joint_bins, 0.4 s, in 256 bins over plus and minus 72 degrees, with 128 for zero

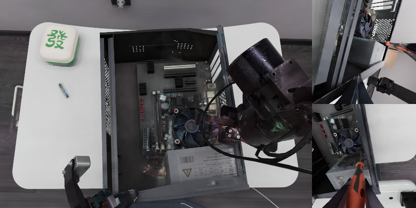R joints 35 87 77 -74 -2 43, 233 -140 227, 3 10 -99, -16 -98 -10, 22. L joints -66 50 16 1 -5 -91, 131 43 180, 39 -74 -55, 28 -48 83, 0. Camera 158 5 706, 27 -2 -96, -1 -100 1

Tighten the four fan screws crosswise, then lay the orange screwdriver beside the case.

128 128 128 128 127 214 0 128 128 128 129 128 128 0
